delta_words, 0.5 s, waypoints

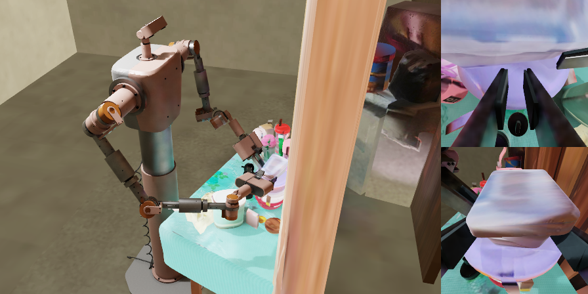R 212 1176 1486, 57 23 79, 81 1 -58, 75. L 195 1181 1566, 55 70 -45, -63 0 -77, 15. Camera 1394, 0 56 83, 100 0 0

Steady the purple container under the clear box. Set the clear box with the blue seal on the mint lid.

R left 4 up 20 near 2 tipaway 0 close 6 L down 2 away 1 tipaway 0 close 1
